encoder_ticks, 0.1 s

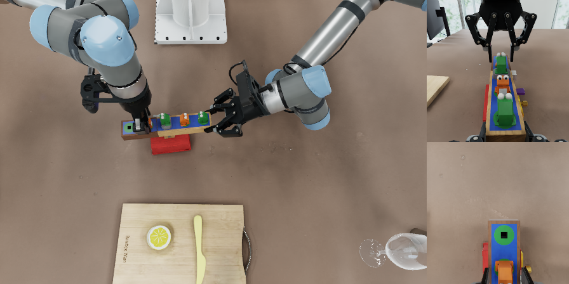R joints 39 -49 92 -94 117 -212, 496 -125 130, -1 4 -100, -100 -6 1, 46. L joints -36 -131 -55 -192 -119 -10, 484 37 98, 6 -86 -51, -100 -7 -1, 49. Camera 848 10 803, -39 5 -92, 5 100 4
2489,1489,3095,982,3376,-369,46,1643,557,1425,-135,693,1932,49

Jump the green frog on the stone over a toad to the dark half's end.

2469,1560,3062,934,3356,-366,46,1643,557,1425,-134,693,1932,9
